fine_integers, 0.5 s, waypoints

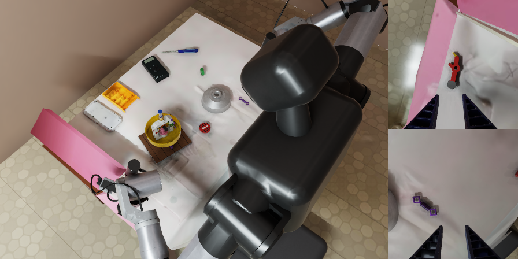R 245 -395 87, 15 -4 -99, -83 -55 -10, 29. L 359 297 48, 34 8 -94, 28 -96 2, 31. Camera -42 415 1153, 32 -39 -86, -78 -62 -1
24524,-39501,8697,-27293,14663,-2273,2889,35901,29664,4792,-30283,-4312,-5456,3086

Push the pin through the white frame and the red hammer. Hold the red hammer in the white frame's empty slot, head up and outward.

21690,-44551,6556,-25961,19799,-3025,2896,35895,29651,4783,-30288,-4312,-5460,3142
